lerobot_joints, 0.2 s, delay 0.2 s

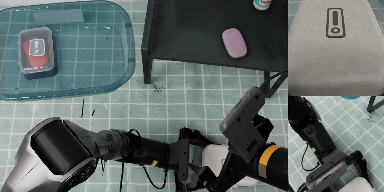R joints 47 48 -45 -2 50 1, 163 -118 241, 42 47 -77, 74 -68 -1, 99. L joints -50 131 -56 58 -55 -20, 176 -151 13, -13 -90 -42, -99 14 0, 86. Camera -5 9 890, 38 -1 -93, -4 -100 0
{"right_j1.pos": 47.4, "right_j2.pos": 48.1, "right_j3.pos": -44.9, "right_j4.pos": -1.5, "right_j5.pos": 50.3, "right_j6.pos": 1.4, "right_grip.pos": 99, "left_j1.pos": -49.5, "left_j2.pos": 131.3, "left_j3.pos": -56.3, "left_j4.pos": 57.7, "left_j5.pos": -55.1, "left_j6.pos": -20.0, "left_grip.pos": 86}

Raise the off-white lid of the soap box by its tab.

{"right_j1.pos": 47.4, "right_j2.pos": 48.1, "right_j3.pos": -44.9, "right_j4.pos": -1.5, "right_j5.pos": 50.3, "right_j6.pos": 1.4, "right_grip.pos": 100, "left_j1.pos": -48.9, "left_j2.pos": 123.7, "left_j3.pos": -54.4, "left_j4.pos": 61.7, "left_j5.pos": -52.2, "left_j6.pos": -26.2, "left_grip.pos": 45}
